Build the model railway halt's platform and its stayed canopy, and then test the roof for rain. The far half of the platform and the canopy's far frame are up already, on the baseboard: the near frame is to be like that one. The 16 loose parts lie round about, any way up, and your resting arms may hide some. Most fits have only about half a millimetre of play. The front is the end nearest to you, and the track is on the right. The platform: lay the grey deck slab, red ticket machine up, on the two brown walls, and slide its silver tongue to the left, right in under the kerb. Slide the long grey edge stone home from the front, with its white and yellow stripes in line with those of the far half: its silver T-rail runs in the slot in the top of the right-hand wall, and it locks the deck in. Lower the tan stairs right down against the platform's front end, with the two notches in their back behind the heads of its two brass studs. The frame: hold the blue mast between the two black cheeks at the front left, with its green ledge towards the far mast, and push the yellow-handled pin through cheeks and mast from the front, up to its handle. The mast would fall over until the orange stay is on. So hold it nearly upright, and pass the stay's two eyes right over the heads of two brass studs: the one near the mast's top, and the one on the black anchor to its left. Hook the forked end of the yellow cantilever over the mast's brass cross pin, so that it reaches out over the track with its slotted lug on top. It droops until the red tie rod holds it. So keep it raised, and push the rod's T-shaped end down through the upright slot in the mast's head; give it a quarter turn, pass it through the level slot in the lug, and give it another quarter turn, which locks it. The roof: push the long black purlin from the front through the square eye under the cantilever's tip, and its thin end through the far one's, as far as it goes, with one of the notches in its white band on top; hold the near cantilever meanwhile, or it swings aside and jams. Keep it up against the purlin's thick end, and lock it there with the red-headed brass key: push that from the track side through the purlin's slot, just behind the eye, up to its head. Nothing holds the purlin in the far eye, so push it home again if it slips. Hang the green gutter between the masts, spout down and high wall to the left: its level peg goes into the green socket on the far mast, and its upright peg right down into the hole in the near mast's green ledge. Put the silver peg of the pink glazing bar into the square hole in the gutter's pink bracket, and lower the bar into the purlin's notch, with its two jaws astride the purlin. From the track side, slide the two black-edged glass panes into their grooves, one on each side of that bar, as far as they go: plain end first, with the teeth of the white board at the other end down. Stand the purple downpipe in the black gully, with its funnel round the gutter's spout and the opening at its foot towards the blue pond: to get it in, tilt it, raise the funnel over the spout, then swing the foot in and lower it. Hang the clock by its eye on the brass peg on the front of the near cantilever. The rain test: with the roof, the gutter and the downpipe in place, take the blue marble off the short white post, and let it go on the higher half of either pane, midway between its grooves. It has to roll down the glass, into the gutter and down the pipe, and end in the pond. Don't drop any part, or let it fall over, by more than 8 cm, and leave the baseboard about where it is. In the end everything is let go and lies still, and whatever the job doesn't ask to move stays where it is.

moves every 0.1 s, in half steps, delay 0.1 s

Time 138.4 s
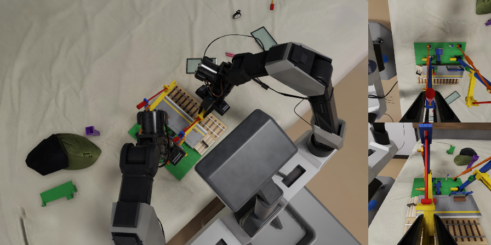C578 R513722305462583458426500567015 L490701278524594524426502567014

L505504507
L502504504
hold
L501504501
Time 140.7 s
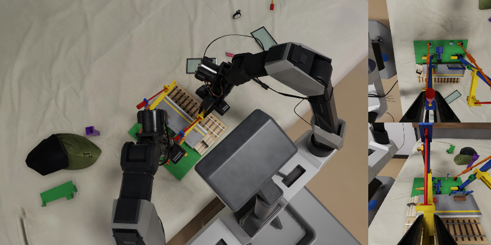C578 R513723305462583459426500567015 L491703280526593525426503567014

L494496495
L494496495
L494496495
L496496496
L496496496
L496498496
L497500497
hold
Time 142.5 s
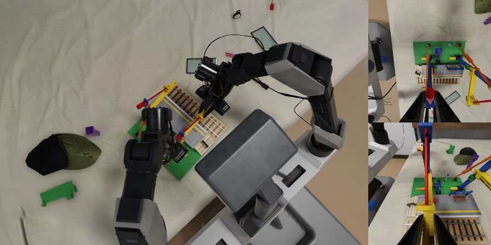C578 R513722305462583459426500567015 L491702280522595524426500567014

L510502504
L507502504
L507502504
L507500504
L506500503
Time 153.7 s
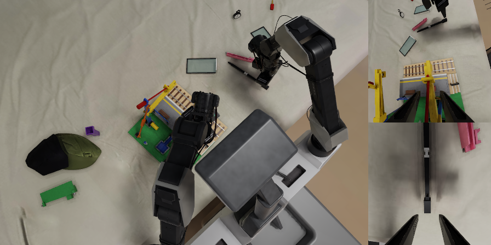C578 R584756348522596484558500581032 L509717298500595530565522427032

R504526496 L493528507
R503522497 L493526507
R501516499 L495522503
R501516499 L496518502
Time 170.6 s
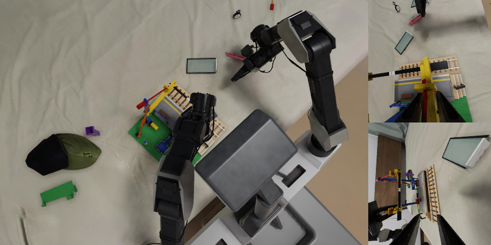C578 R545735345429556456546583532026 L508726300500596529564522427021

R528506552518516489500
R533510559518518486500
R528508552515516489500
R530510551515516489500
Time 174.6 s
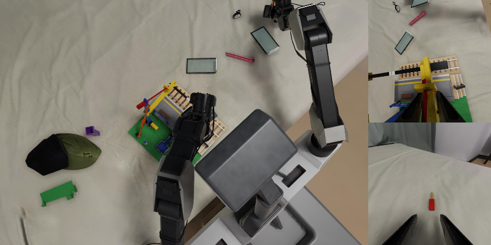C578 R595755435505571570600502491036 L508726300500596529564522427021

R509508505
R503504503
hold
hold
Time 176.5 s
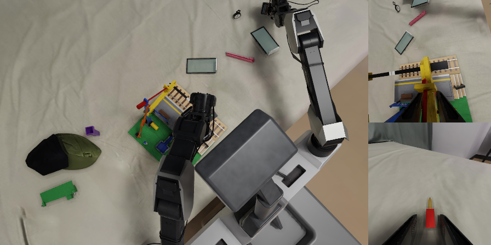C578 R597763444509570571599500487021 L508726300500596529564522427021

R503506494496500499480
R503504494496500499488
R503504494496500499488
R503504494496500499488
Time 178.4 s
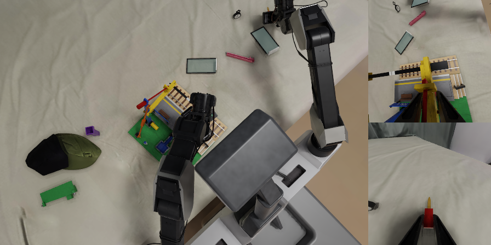C578 R589755427487574566598498521013 L508726300500596529564522427021

R455454449507462501490
R455458449507462501490
R456460447507464501490
R456460447507464501490
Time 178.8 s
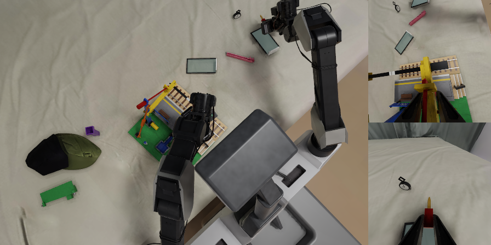C578 R582751416472575561590498544013 L508726300500596529564522427021

R456460447507462501490
R456460447507462501490
R456462447504462501490
R456464447504462501490
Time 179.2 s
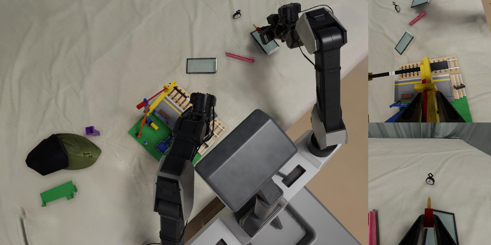C578 R575747403457575551575497566013 L508726300500596529564522427021

R457466443503462500490
R459470438503462500490
R459468441503464500490
R459468441503464500490
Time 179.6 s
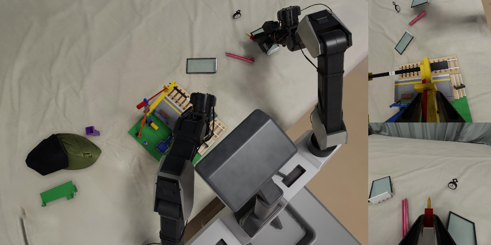C578 R566742390444575536551497586013 L508726300500596529564522427021

R457468440503462500490
R457468440501462501490
R457470440501462501490
R459470441503462500490
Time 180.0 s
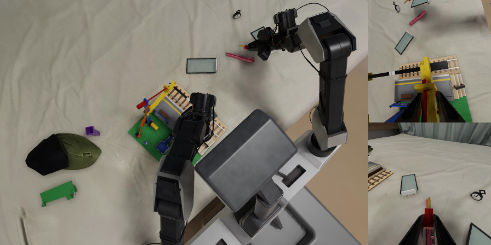C578 R559738377437576519526497597013 L508726300500596529564522427021

R459470441503462500490
R457468443503462503490
R456468441501462501490
R457470440503462500490
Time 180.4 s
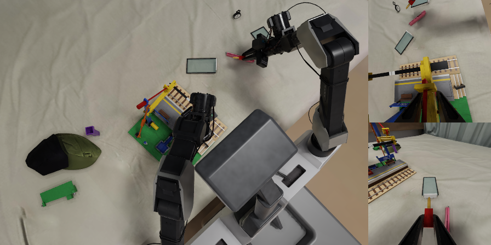C578 R552735364435576501499498600013 L508726300500596529564522427021

R457470440501462501490
R457470440501462501490
R457472440501462501490
R457472440503462500490
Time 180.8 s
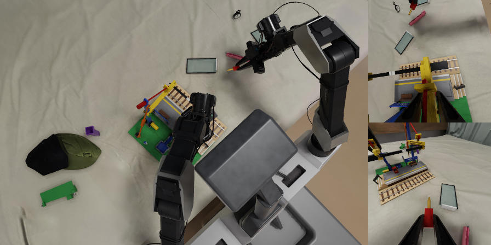C578 R545730351438577483472499596013 L508726300500596529564522427021

R459474438503462500490
R459472438501462501490
R459476438501460501490
R459478438501460501490
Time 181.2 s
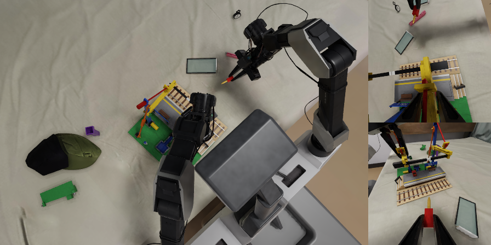C578 R539727340444577469451499587013 L508726300500596529564522427021

R458478436500462500490
R461480441500464500490
R472486462501476501490
R474494469501484501490
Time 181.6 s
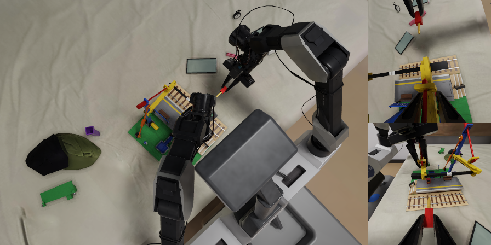C578 R532722328454577455429499571013 L508726300500596529564522427021

R476496470501488499490
R474496469500488500490
R479498476501490501490
R482502481
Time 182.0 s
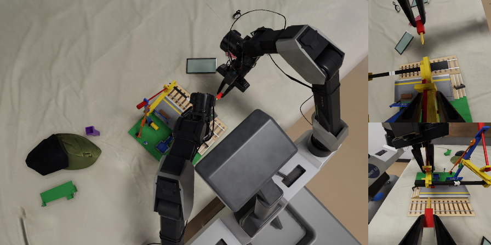C578 R529722322458577452424500565013 L508726300500596529564522427021

R484502485
R482502490
R481502494
R483502492
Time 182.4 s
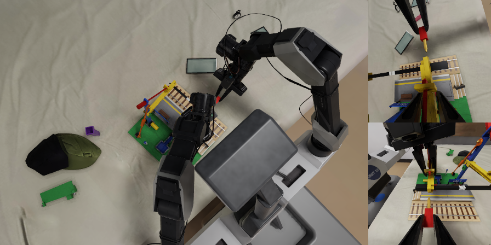C578 R527722319459577451424501565013 L508726300500596529564522427021

R483504492
R486502495
R489500501
R490500505
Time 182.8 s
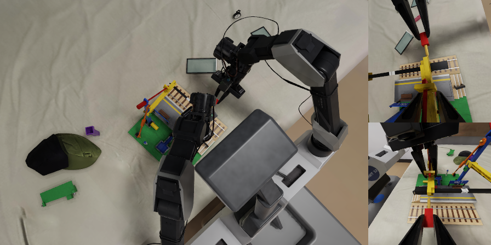C578 R525723318459577451424501565013 L508726300500596529564522427021

R490500505
R492498506
R495498503
R496498502
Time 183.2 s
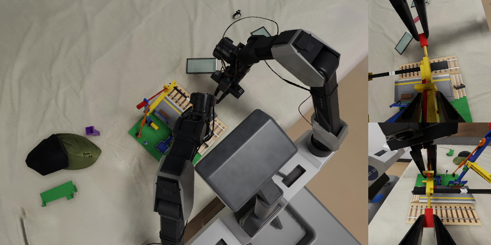C578 R525723318459577451424500565013 L508726300500596529564522427021

hold
hold
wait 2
R497498500501504499490
R494496497505506497490
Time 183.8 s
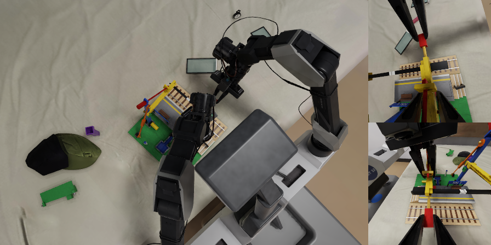C578 R524723318458577452424500565013 L508726300500596529564522427021

R494498492
R494496492
R495500493
R495502493
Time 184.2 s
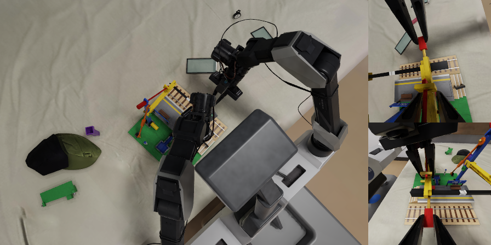C578 R523723317458579454425499566013 L508726300500596529564522427021

R497504495
R498504496
R495504493
R494502492
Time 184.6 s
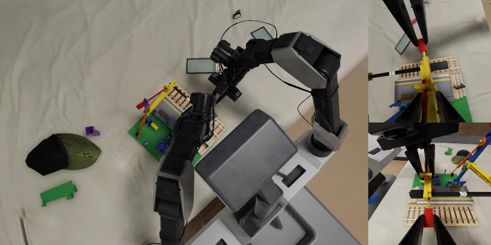C578 R522724316458579455425498567013 L508726300500596529564522427021

R492502490
R492504490
R495504493
R498502496
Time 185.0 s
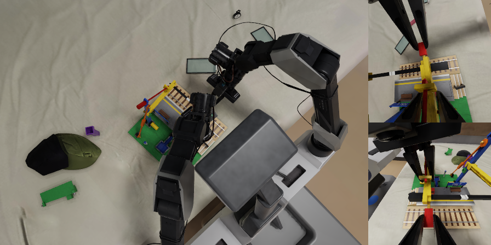C578 R521724315458579455425498566013 L508726300500596529564522427021

hold
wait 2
R498502496
R494502492
R491502489
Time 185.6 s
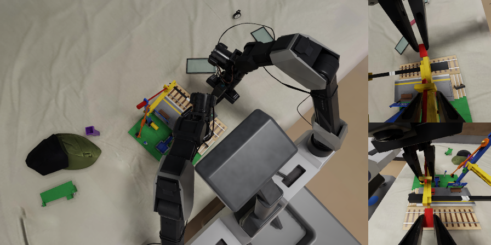C578 R520724314458579455426498567013 L508726300500596529564522427021

R491502489
R491502489
R491502489
R495502493
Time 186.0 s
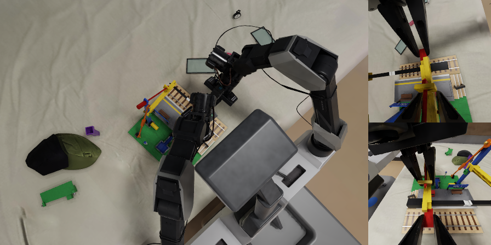C578 R519724313458579455426498567013 L508726300500596529564522427021

R498502496
R498502496
R498502496
R498502496
R498502496
R498502496
R498502496
R498502496
R498502496
R498502496
R498502496
R498502496
R498502496500500500514 L500500500500500500514
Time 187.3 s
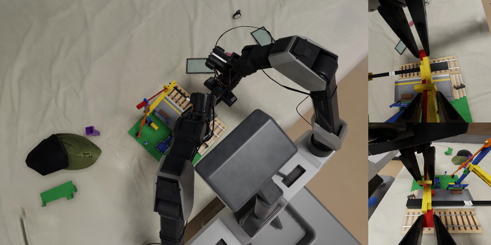C578 R519724313458579456426498567013 L508726300500596529564522427021

R498502496500500500508 L500500500500500500514
L500500500500500500508
hold
R502498504
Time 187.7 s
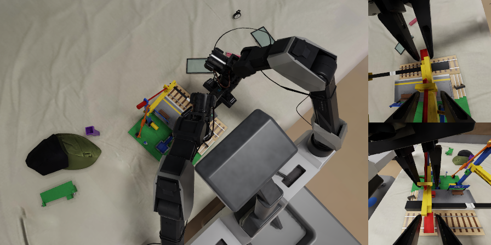C578 R518725311458579455425498567021 L508726300500596529564522427034

R502498504
hold
R514476515 L501470493
R524454527 L501442484
R510434531493502505500 L496420480
R490424526486504509500 L492414476
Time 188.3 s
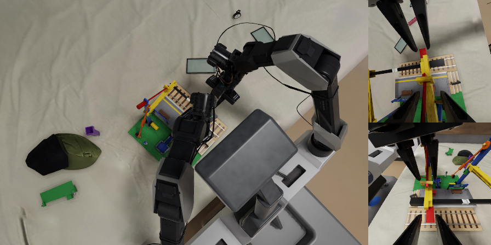C578 R520718315458577453426500567021 L508719296500596527564521426034

R477434517482506508500 L471436466503500503500
R471446509481506507500 L455454460500500506500
R468452506481506507500 L444464452499502507500
R469458504481506507508 L434468457499500507500
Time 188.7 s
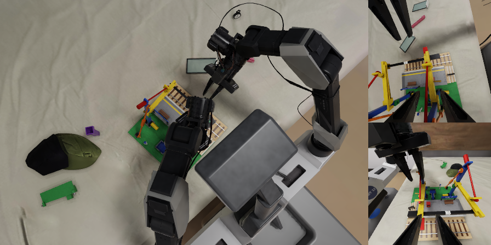C578 R514705317450567446428503569021 L502710288498596526562522425034

R468456503481506507508 L430468458500500506500
R468456503481504507500 L430472461500500506500
R468456503479504508507 L429480463497498506500
R466456502478504507507 L427486467497498506500
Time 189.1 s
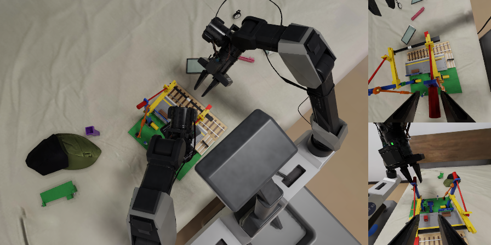C578 R508696317444557440430507571030 L491706282495597525560523423034

R468458503481504507500 L426490468497500506500
R468458503481504507500 L425498470497500506500
R468456503481504507500 L422502473499500507500
R466456502481504507500 L422506473499498507500
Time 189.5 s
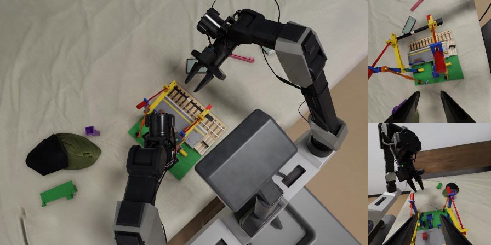C578 R501686318438544435432513572035 L478705276491597523557524421034

R465456500479504508500 L424512477497498506507
R465456500481504510500 L423516481496498507507
R463456502484504512500 L423520481495498506500
R477474501490502508500 L426526484495500506506
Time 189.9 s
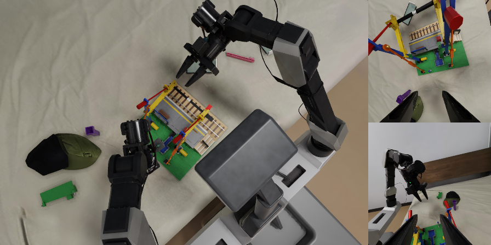C578 R494675319433528431434521572035 L462708271487597521554525420040

R492492500 L424530486495500506506
L427532485495498506500
L427538485495498506505
L430540485493500505505
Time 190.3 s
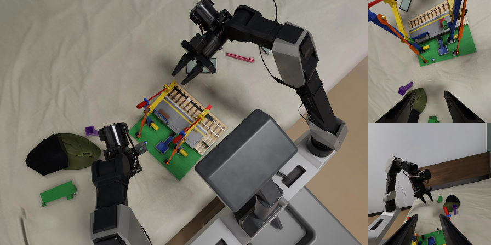C578 R493674319433527431434521572035 L448713269482597519552525418048

L430540485493500505500
L430542488493500505505
L430544488495500506505
L431544489495498506500
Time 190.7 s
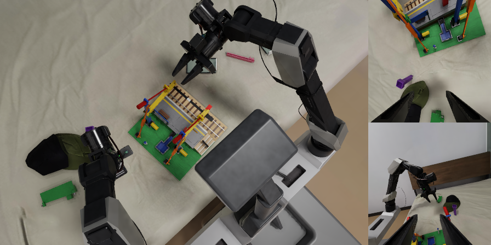C578 R492674319433527431434521572035 L435721267479597516549524416055

L433544488493498505506
L434546486493500505505
L433546485493500505500
L434546481493500505506
